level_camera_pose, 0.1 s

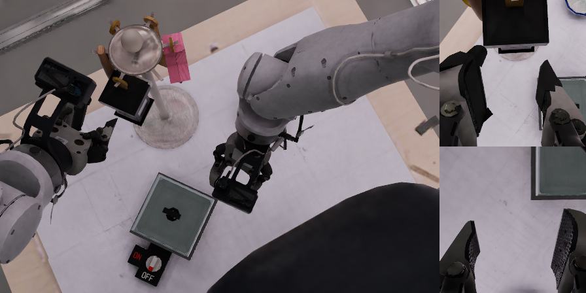R 24 958 133, -24 82 -53, -91 0 42, 59. L -181 752 205, 31 71 64, 90 0 -44, 35. Camera 1134, 0 98 21, 100 0 0
R506739283476582447409500542059 L455688301531571564590500456035

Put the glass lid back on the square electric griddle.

R508739284476582447409500542060 L455688301531571564590500456036
